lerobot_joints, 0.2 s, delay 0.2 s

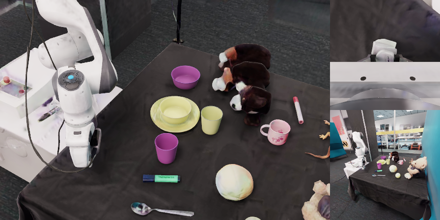R joints -23 -12 -22 -146 -3 137 -29, 313 -318 95, 2 -1 -100, -52 86 -2, 36. Camera 904 -864 982, -37 64 -68, 87 50 0
{"j1.pos": -23.4, "j2.pos": -11.5, "j3.pos": -22.4, "j4.pos": -145.7, "j5.pos": -2.7, "j6.pos": 137.0, "j7.pos": -29.3, "grip.pos": 45}

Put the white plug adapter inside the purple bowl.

{"j1.pos": -24.3, "j2.pos": -13.0, "j3.pos": -21.7, "j4.pos": -145.7, "j5.pos": -3.8, "j6.pos": 134.5, "j7.pos": -27.8, "grip.pos": 0}
